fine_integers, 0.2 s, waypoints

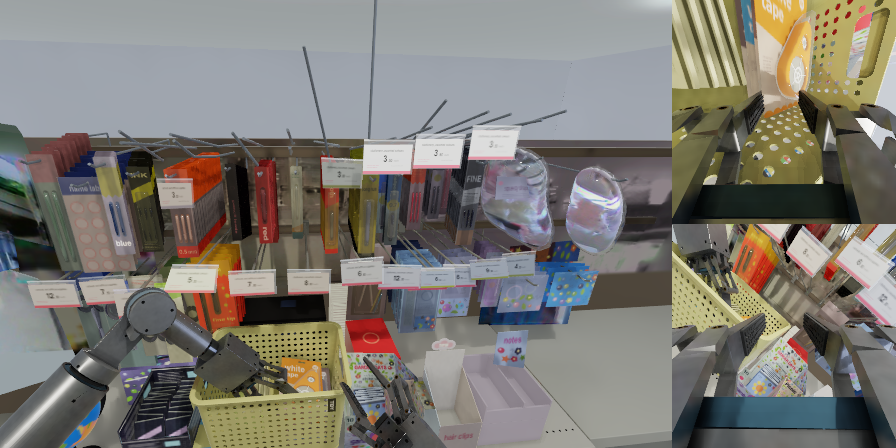R 490 -50 285, 91 40 -7, 35 -69 63, 51. L 534 83 157, 12 -63 -77, 7 -77 64, 44. Base. Camera 39 0 745, 94 -1 -34, -1 -100 2
48996,-5029,28461,18561,11277,20073,5148,53375,8302,15738,24498,1429,1178,4368,0,0,0

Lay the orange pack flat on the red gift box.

48996,-5030,28462,18562,11271,20073,5069,53440,8547,16877,24535,1451,1193,2902,-6,-2,0
